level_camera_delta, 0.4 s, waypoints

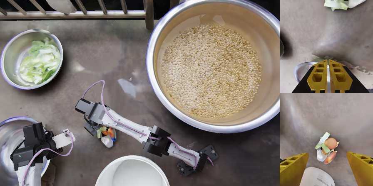R -259 991 81, -24 96 -12, 64 25 73, 93. L -431 921 -11, -5 98 17, 44 18 -88, 3. Camera 1083, -7 97 22, 100 7 0

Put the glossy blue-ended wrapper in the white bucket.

R524503473515435491502 L500500500500500500499
